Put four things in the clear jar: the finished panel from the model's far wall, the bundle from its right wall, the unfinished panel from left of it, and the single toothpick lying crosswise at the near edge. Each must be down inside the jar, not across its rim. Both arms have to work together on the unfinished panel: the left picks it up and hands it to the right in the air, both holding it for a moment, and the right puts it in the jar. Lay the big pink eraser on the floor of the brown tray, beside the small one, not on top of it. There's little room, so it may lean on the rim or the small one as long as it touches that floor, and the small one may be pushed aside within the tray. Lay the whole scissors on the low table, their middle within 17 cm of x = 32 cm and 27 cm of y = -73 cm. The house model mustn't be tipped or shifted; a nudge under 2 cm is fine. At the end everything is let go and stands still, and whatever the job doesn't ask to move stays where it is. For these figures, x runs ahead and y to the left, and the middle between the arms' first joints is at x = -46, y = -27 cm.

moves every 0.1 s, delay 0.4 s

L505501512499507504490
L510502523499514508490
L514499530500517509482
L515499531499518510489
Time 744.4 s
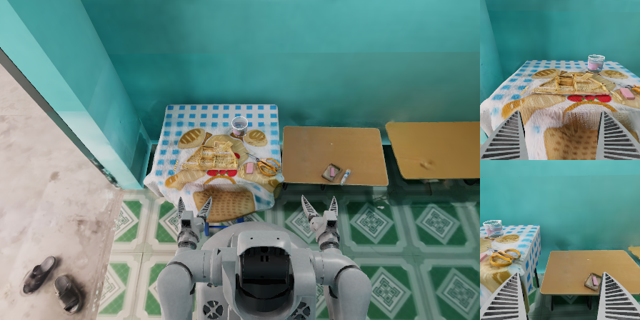C559 R575789376504535593600502495119e551740214 L445793376499538592600500501119e442737213

L515500531499518510483
L515499532500517510489
L513500530499517510483
L512500529498517510489
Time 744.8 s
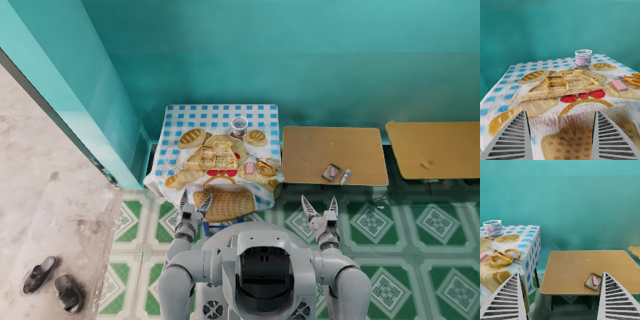C559 R575789376504535593600502495119e551740214 L448795382510540591598509485102e433746220

L511500526498517511483
L510500524497516511489
L509502520496515511485
L508501519495515512491
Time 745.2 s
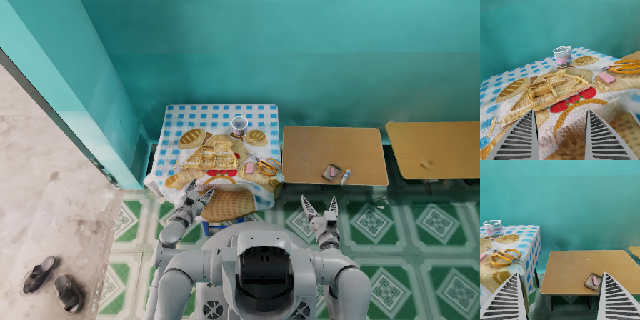C559 R575789376504535593600502495119e551740214 L453796393525545586590522462078e415758237

L508502516494515512500e463477558
L507502515494514513500
L505503513494514513500
L503502512494513513500
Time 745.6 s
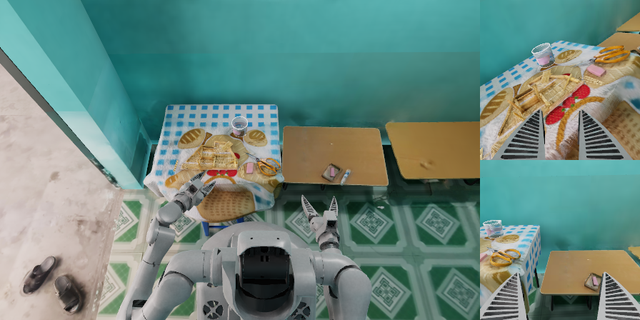C559 R575789376504535593600502495119e551740214 L457798402538555575573533439052e397757261

L502502510493512513489
L502501509493512514489
L499499510493512514495
L497496512494511514500
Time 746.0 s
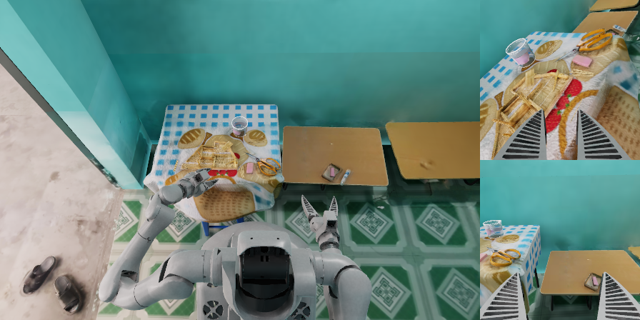C559 R575789376504535593600502495119e551740214 L461800406541566562555536425050e387748281

L496492514495510515500
L497487517496510515500
L499485519496510514489
L502484519495511513489
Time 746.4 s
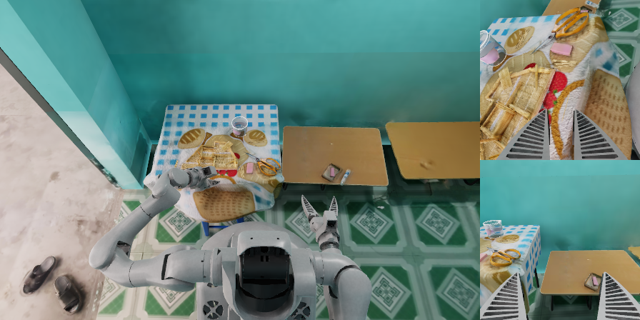C559 R575789376504535593600502495119e551740214 L464806405537583542530532410038e383732306

L504482518499506507494
L505486515500506506500
L503499505496507508500e514479530
L505497506496507508500e515470532
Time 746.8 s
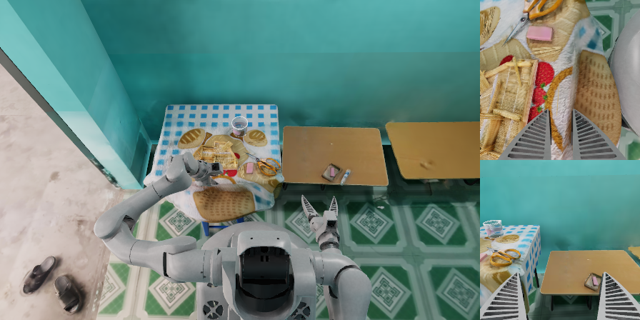C559 R575789376504535593600502495119e551740214 L462809405524594526510524403029e387723326

L503488514498506508500
L504491512497507508500
L505493510496508508500
L504491509498505504500
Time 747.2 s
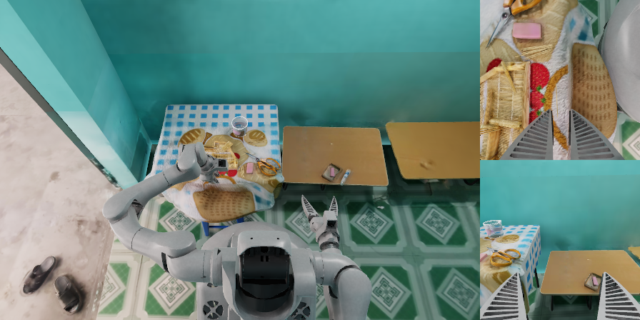C559 R575789376504535593600502495119e551740214 L463810406515597517498518402026e393718339

L504489509
L502497501e502492501
Le501494501
L500497502
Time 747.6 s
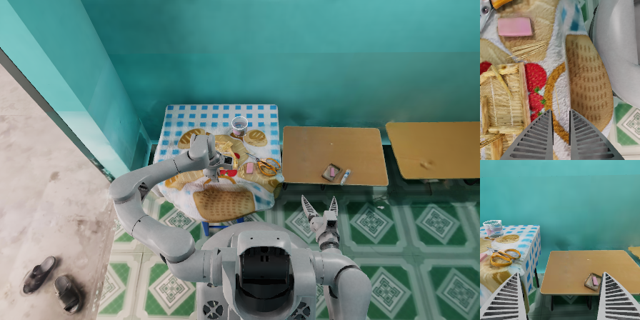C559 R575789376504535593600502495119e551740214 L464810407506599510488510401026e400708349

hold
hold
Le503484502
Le506470503
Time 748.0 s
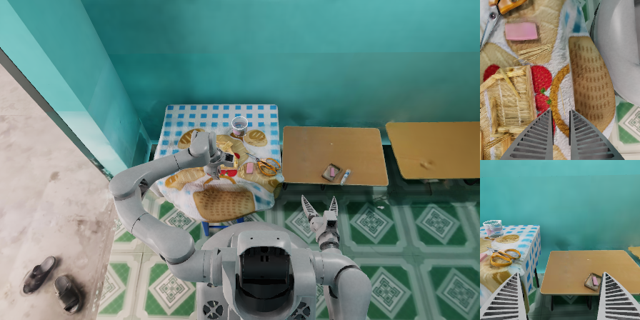C559 R575789376504535593600502495119e551740214 L465807409505599510486511402026e401704351

L501492507e509462503
L501494505e511461503
L500494506e514458502
L498494508e516456501
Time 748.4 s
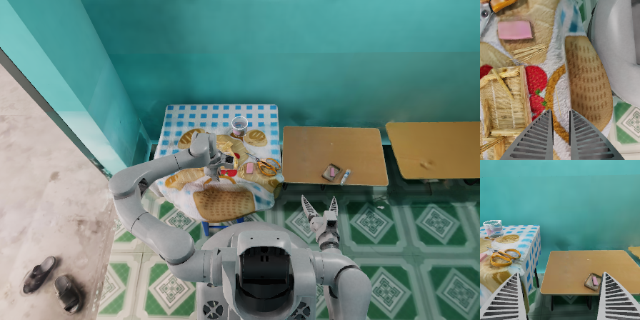C559 R575789376504535593600502495119e551740214 L464809408505599509486509401026e402701351

L496495506e519454500
L495496504e523454499
L495496504502498501500e521460499
L494497504502497501500
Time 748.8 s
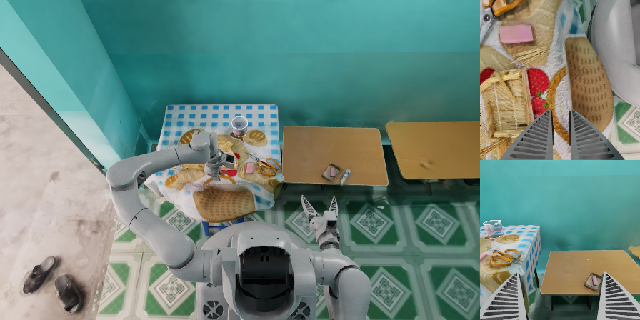C559 R575789376504535593600502495119e551740214 L465809408506599509485509402026e405691352

L492501500
L492504498
L496502499
L496503498
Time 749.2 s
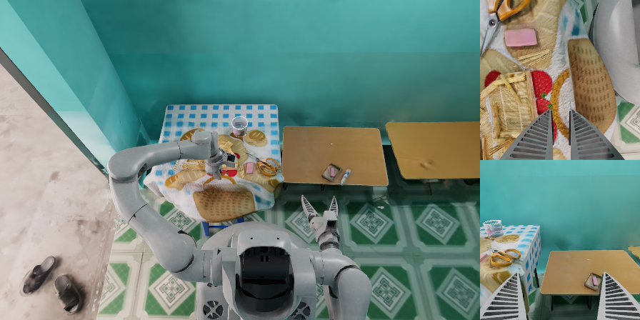C559 R575789376504535593600502495119e551740214 L467807409505599511484512402026e411678353

L497502499
L498502498
L499501498
hold
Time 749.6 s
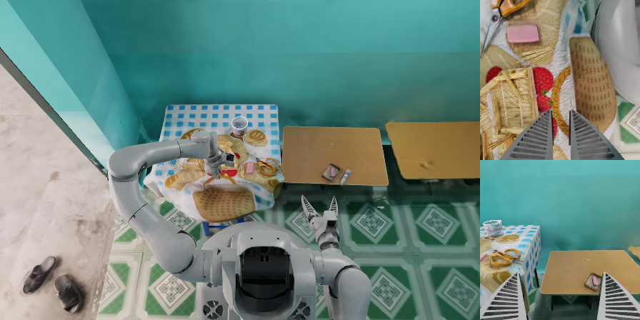C559 R575789376504535593600502495119e551740214 L465807410505599511486512402026e413676352

hold
hold
hold
hold
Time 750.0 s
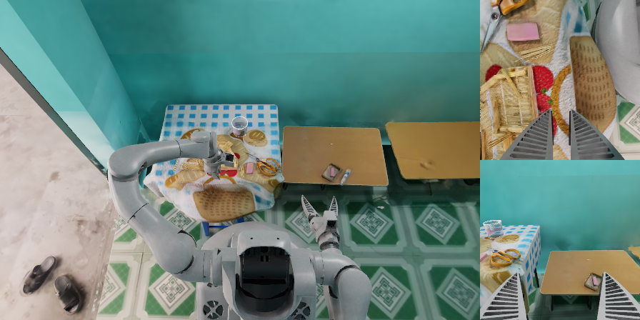C559 R575789376504535593600502495119e551740214 L465807410505599511486512402026e413675352

hold
L505505499500502500484
L510509498500503500484
L511511497500503500494
L508507498
L505506498
L504507499500501500500
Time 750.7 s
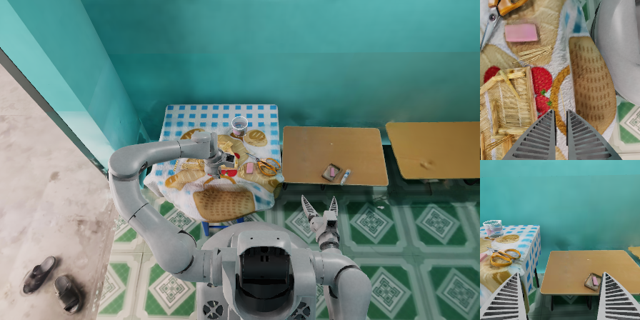C559 R575789376504535593600502495119e551740214 L465808409505599511486512402017e413675352

L503507499
L503505500
L502504502
L501505502
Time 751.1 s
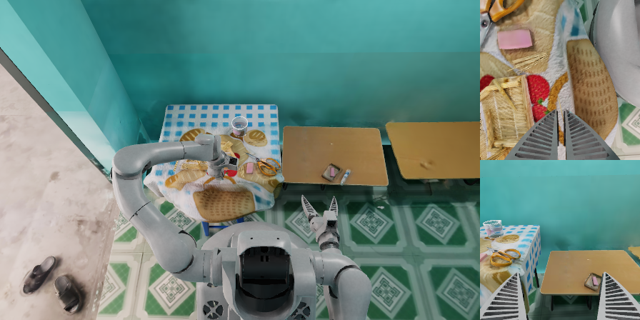C559 R575789376504535593600502495119e551740214 L468811408505599511483512402009e415676355

L501506501
L501504501
L500502501
hold
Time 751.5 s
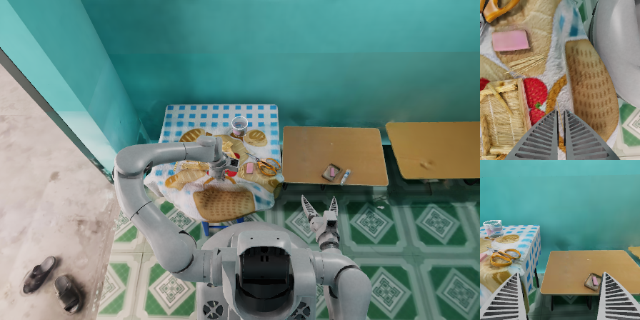C559 R575789376504535593600502495119e551740214 L469814408505599511482512402009e416678356

hold
hold
hold
hold
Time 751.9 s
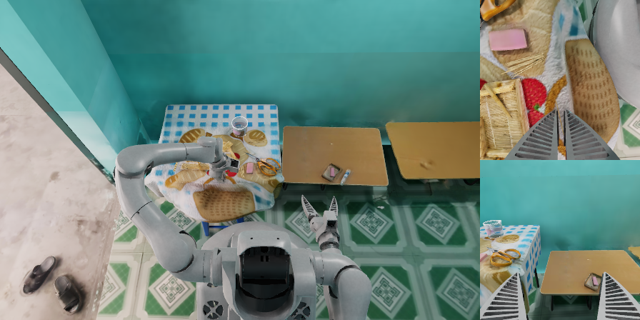C559 R575789376504535593600502495119e551740214 L470815408505599511482511402009e417679356

hold
hold
L500500501
L500501501
hold
L500502501
hold
L500502500
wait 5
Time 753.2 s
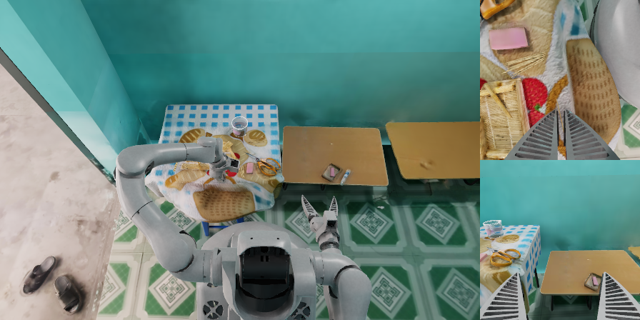C559 R575789376504535593600502495119e551740214 L470816408505599511482512402009e417679356

hold
L500501500
hold
hold
hold
hold
L500501500
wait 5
L500499500500501500500
L499498500500502500500
L499498500500503500500
L499498501500504500500
L500499501500505500500
L500499501500505501500
L499499501500506501500
L499498501500507501500
